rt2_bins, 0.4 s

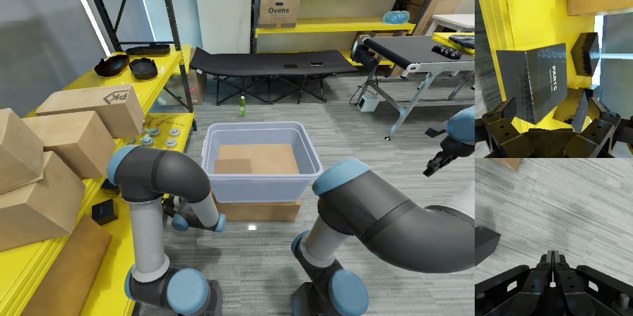R 334 -589 703, 0 0 -100, 43 -90 0, 1. L 402 522 322, 11 84 -53, 7 52 85, 85. Camera -120 77 1240, 69 3 -72, 2 -100 -2

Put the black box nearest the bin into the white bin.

0 128 127 128 128 128 128 255 126 128 110 144 127 133 0
